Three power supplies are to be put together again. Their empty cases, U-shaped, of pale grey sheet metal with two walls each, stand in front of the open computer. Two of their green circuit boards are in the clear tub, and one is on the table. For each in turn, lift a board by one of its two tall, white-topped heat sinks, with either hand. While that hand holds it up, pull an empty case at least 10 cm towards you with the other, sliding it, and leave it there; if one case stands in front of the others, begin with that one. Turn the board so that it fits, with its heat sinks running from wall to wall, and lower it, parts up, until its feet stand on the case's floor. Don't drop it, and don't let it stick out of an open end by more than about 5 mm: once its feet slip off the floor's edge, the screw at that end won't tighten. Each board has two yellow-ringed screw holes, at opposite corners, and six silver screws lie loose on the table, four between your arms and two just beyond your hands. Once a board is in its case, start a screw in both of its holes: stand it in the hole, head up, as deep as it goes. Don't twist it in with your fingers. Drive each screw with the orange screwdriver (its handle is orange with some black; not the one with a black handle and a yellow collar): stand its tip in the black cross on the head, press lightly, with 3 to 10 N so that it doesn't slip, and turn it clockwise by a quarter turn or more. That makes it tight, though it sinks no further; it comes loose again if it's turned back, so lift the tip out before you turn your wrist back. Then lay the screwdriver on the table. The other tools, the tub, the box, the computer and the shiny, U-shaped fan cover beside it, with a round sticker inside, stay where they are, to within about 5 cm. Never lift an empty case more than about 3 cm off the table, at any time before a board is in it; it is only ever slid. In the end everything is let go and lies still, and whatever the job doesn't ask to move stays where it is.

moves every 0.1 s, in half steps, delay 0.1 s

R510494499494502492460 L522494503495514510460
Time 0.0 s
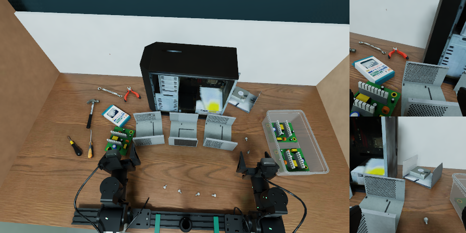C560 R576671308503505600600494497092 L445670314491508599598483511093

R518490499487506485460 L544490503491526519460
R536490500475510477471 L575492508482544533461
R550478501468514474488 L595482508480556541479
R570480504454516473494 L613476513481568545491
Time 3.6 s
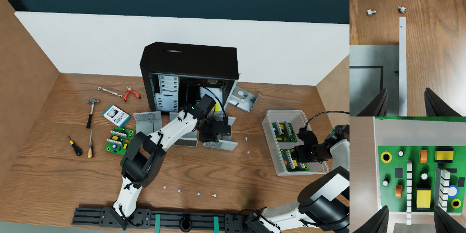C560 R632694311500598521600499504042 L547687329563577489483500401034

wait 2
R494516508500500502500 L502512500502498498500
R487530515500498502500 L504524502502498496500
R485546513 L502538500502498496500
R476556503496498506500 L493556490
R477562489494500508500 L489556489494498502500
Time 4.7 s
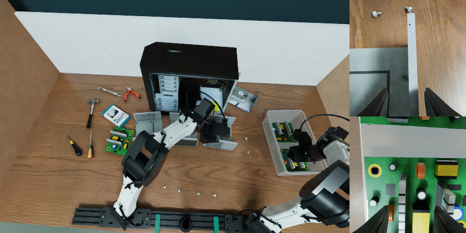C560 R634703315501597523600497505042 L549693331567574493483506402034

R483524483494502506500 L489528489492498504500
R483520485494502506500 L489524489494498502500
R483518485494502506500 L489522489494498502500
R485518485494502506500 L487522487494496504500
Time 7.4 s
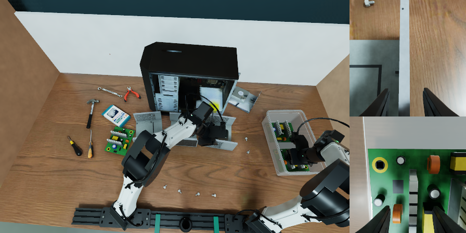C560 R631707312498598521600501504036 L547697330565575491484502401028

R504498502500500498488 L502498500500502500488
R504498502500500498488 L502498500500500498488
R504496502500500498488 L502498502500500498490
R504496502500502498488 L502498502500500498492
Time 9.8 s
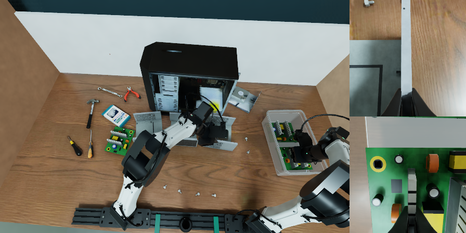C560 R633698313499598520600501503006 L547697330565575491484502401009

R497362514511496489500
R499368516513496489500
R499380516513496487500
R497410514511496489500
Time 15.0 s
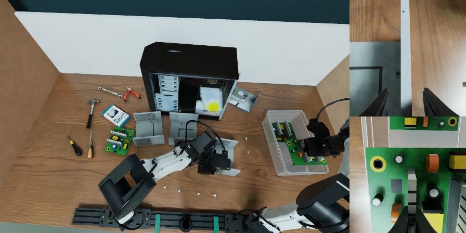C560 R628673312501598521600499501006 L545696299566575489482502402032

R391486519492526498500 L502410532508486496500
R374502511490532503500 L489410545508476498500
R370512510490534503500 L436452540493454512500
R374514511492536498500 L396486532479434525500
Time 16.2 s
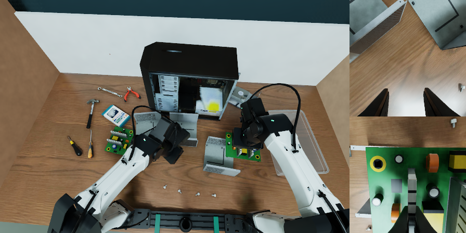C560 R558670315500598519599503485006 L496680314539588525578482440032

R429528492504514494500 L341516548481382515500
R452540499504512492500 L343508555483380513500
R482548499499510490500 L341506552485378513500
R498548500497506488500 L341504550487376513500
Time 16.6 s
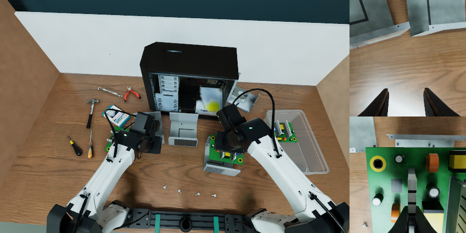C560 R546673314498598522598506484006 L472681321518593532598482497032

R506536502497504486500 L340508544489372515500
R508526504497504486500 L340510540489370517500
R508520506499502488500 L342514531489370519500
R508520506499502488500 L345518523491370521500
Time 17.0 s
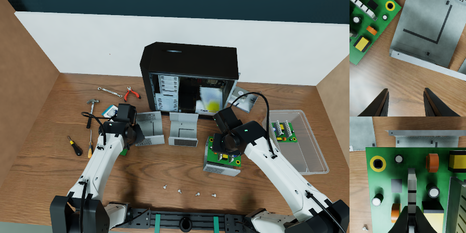C560 R545675313499598521598505483006 L449683328494596528581488557032

R508520506499502488500 L362528512491382523500
R508518506499502488500 L380534505491396525500
R506516504497502490500 L406532510495418520500
R506514504498502492500 L425526516499434518500
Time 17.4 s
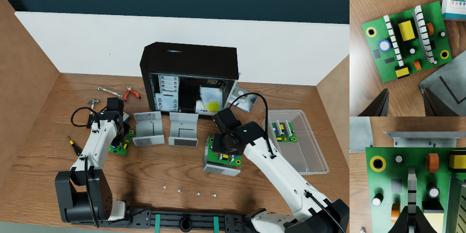C560 R546676314502598522598502482006 L432689330476596514541497591032

R504512502498502494500 L447524513499458516500
R502506500 L461524510499474514500
L472516504497486512500
L476510499495490512500
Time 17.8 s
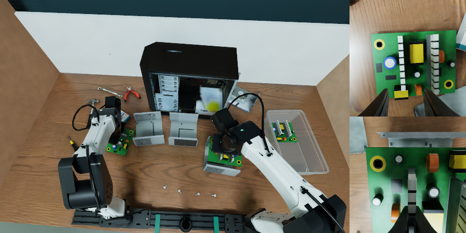C560 R547678314504598521598500482006 L428692333472595511527497596032

L478508497495492512500
L478506497495492510500
L480506497495494510500
L480506497495494510500
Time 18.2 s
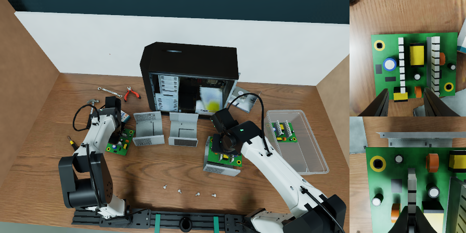C560 R547678314504598521598500482006 L427693333472595510526498597032

L482502499497496510500
L486498501498496508500
L492496500
hold
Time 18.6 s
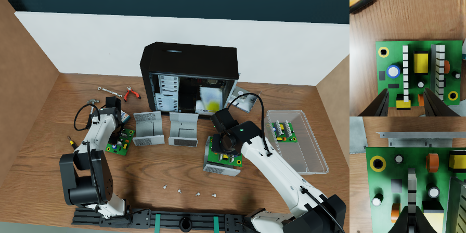C560 R547678314504598521598500482006 L425693333467594508524500597032

hold
hold
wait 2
R502510506498500504500
R505522510496502506500
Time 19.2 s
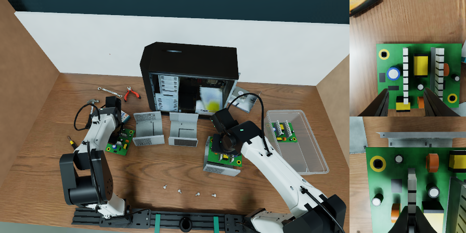C560 R547678314504598521598500482006 L425693333466594508523500597032

R505532510496502506500
R506536506494500504500
R502534500496498504500
R500532498
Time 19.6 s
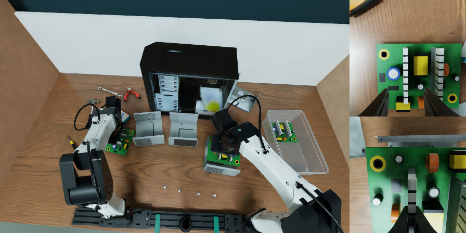C560 R547683316503598521598501480006 L425693333466594508523500597032

R498532496
R498532496
R498536498
R500538498496498502500
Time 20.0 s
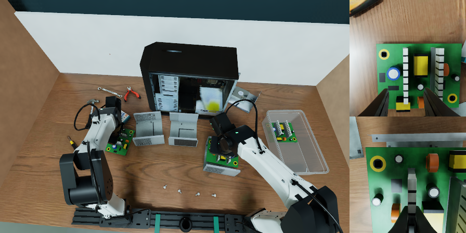C560 R547689316503598521598501480006 L425693333466594508523500597032

R498544498
R498548496
R498546496
R498542494496496502500
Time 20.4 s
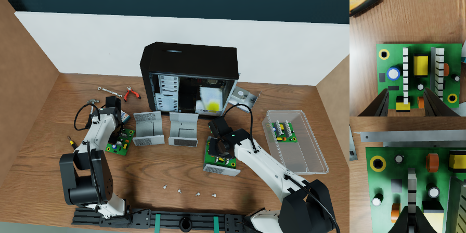C560 R546697316503598521598501480006 L425693333467594508523500597032

R496532494
R496524494
R500512496498496500500
R504506500500498498500
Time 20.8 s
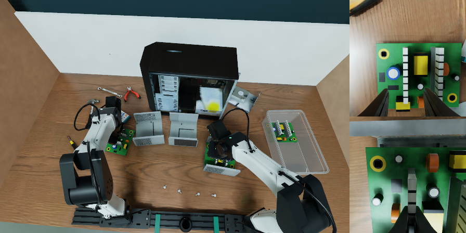C560 R547701316503598520598501480006 L425693333467594508523500597032

hold
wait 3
R504510500500496496500
R506520500
R506526498
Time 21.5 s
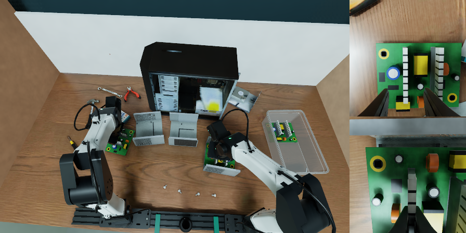C560 R547702316504598521598500481006 L425693333467594508523500597032

R506528496
R504522498
R504516500
R504510500
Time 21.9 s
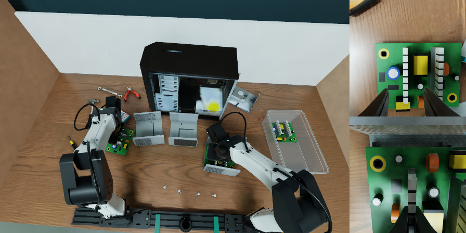C560 R547707316504598520598500482006 L425693333467594508523500597032

R504504500
hold
hold
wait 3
R502502500500500498524 L506518502500504500510
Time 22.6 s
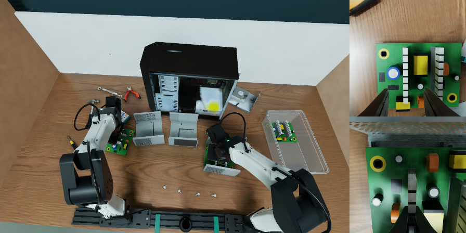C560 R547707316504598521598499482006 L425693333467594508523500597032

R502502500500502498524 L512534505498506502510
R502502500500502500514 L514552499494504500505
L511566485490504501500
R491464511506500506500 L507566478490502501500
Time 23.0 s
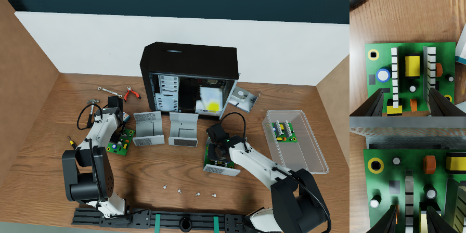C560 R548707316505598521598498482028 L426698336467594510525498597041

R485428525513500509500 L505558476492502500500
R492404527515502509500 L503546478492500500500
R494388532517504509500 L503540478492500500500
R508394528517504509500 L497530478494498500500
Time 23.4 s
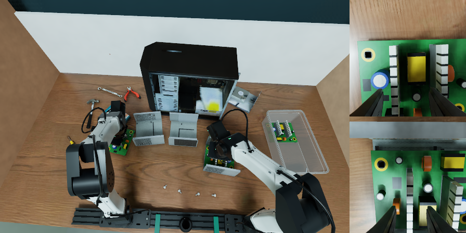C560 R548698317505597523598499482028 L426704335467594509525499597041

R520400531519506509500 L491522477494496500500
R530404538523508511500 L493518478494498500500
R533406546529508512500 L495516478
R530418540527506510500 L495516478494498500500
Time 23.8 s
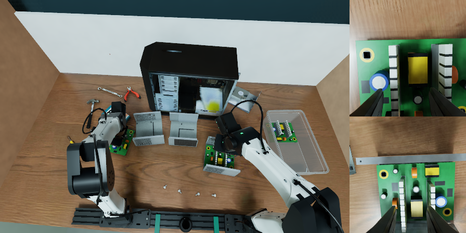C560 R554686322504595530597504476028 L426705335467594509525499597041

R524430531525504511500 L495516478
R516440527521504509500 L495516478
R511448523519504509500 L495516478
R501456518515500509500 L495512484
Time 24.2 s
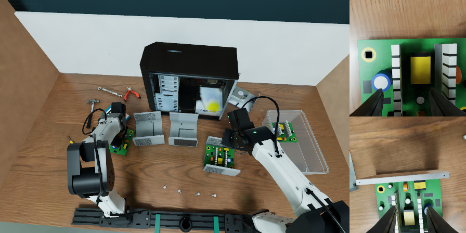C560 R559681325504593537596507472028 L426706333467594508525501597041

R495462514512498507500 L497506490
R491464511510498507500 L498504496
R489466511510498507500
R489466511510498507500
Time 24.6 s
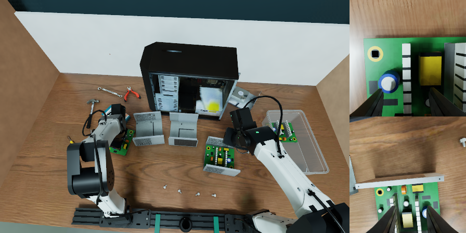C560 R560681325505592538596507471028 L426707332467594507524502597041

R489466513510498507500
R491470511508498508500
R494482504506498506500
R496494500
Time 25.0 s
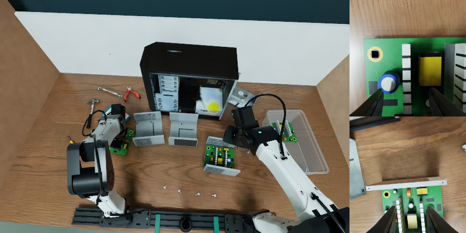C560 R558676327502591542596511473028 L426707332467594507524502597041

hold
R500504498
R500504500
R502504500
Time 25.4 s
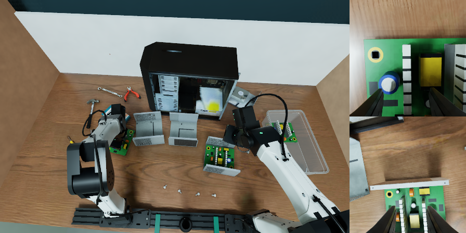C560 R558676327501590543596512473028 L426707332467594507524502597041

R502504498
R502504498
R500504498
R500504498
R500504498
R502504498
R502504498
R500504498
R500504498
R502504498
R502504498
R502504498
R500504498 L500500500500500500494
R500504498 L500500500500500500494
L500500500500500500488
L500500500500500500488
L500500500500500500488
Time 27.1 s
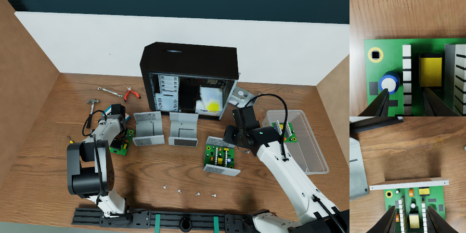C560 R558676327501590543596512473028 L426707332467594507524502597026

L500500500500500500488
L500500500500500500488
L500500500500500500491
L500500500500500500493
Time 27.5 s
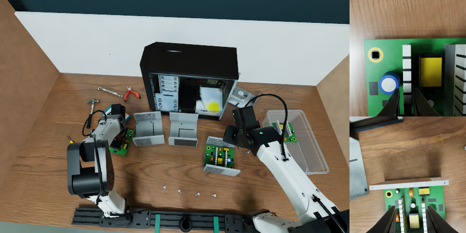C560 R558676327501590543596512473028 L426707332467594507524502597008

L500500500500500500495
L500500498500500500495
L500500500500500500495
L500500498500500500495
L500500498500500500504
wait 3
L499468512504502502500
L497436524510502501500
L485412525508506502500
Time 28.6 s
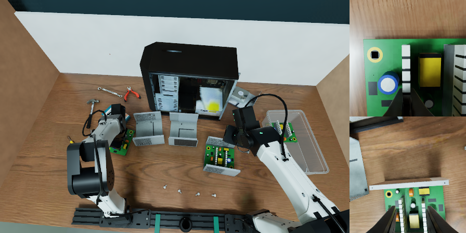C560 R558676327501590543596512473028 L426706332467594506524503597006

L471394526508508502500
L458360537516506503500
L454332543522506505500
L462344532522504505500
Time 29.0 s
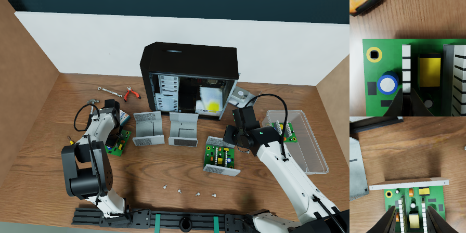C560 R558676327501590543596512473028 L421695330468595498524510597006

L471370520518502503500
L479400515516502503500
L483414523518502503500
L490424529522502505500
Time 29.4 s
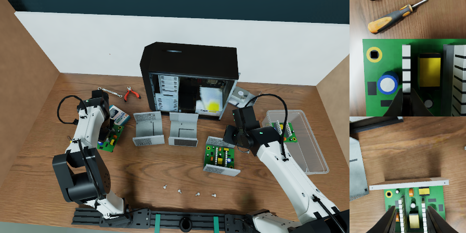C560 R558676327501590543596512473028 L416684330468595498523509597006

L494434526520504505500
L497444522518504503500
L497444520518504503500
L497444520518502503500
